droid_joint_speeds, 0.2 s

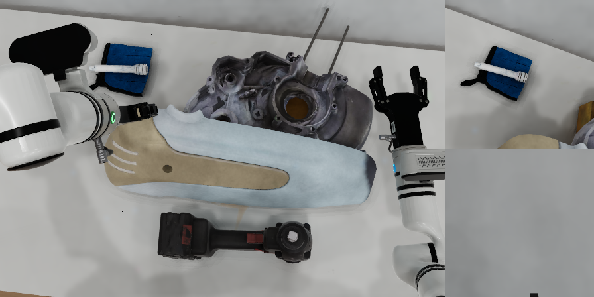R joints 31 116 -38 1 138 65 -158, 546 -296 164, 99 10 2, 10 -99 -10, 62. L joints -73 -63 147 98 -74 -61 -87, 424 155 230, 37 -9 -92, 21 -96 18, 53. Camera 170 -2 934, 28 1 -96, 4 -100 0

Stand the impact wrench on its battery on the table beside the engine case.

[0.00, 0.00, 0.00, 0.00, 0.00, 0.00, 0.00, 0.00, -0.20, -0.05, 0.00, 0.11, -0.24, -0.13, 0.52, 0.12]
